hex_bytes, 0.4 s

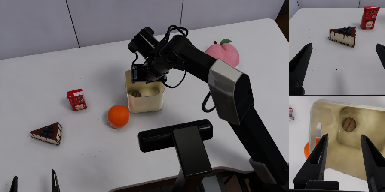R -13 763 530, -36 90 26, 93 31 20, 42. L -288 769 227, -20 5 98, 98 0 20, 94. Camera 877, 0 85 53, 100 0 0

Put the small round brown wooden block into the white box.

7ED80945D8D19017FC000800800800800800800000
